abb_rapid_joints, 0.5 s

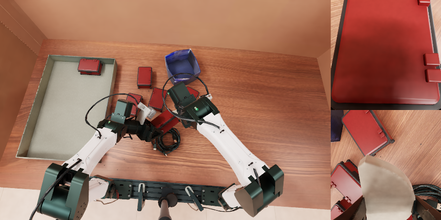R joints 38 98 86 -62 12 97, 323 -54 174, 34 -1 -94, -83 -46 -30, 45. L joints -13 83 41 -22 49 7, 256 62 107, 11 -79 -60, -56 -55 62, 72. Camera 74 20 893, 33 1 -94, 7 -100 1
T_ROB_R: MoveAbsJ [37.9,97.6,85.9,-61.8,12.3,97.4], vmax, fine, tool0;
T_ROB_R: g_MoveTo 44.9;
T_ROB_L: MoveAbsJ [-13.0,83.4,41.0,-22.4,48.5,6.9], vmax, fine, tool0;
T_ROB_L: g_MoveTo 72.1;

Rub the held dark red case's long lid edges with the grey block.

T_ROB_R: MoveAbsJ [49.1,97.4,85.2,-62.0,12.2,97.7], vmax, fine, tool0;
T_ROB_R: g_MoveTo 0.0;
T_ROB_L: MoveAbsJ [-13.3,82.8,40.8,-22.2,49.8,0.9], vmax, fine, tool0;
T_ROB_L: g_MoveTo 31.2;
